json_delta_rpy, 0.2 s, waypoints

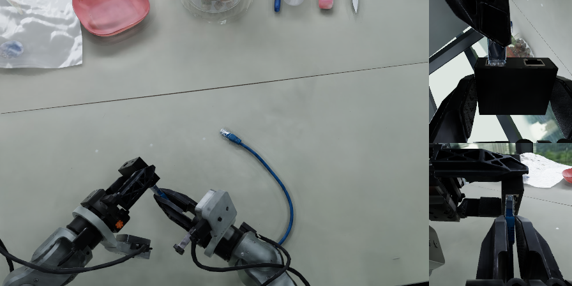R 310 -8 94, 64 77 2, 76 -63 -17, 7. L 343 23 107, 75 -63 -17, 23 51 -83, 56. Camera 79 -61 758, 43 -4 -90, -8 -100 1

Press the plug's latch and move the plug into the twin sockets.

{"right": {"position": {"x": 3.1, "y": 0.2, "z": 2.3}, "rotation": {"roll": 0.0, "pitch": -0.3, "yaw": -0.2}, "grip": 0.00}, "left": {"position": {"x": -1.0, "y": -1.1, "z": -0.4}, "rotation": {"roll": 0.0, "pitch": 0.2, "yaw": -0.4}, "grip": 0.51}}
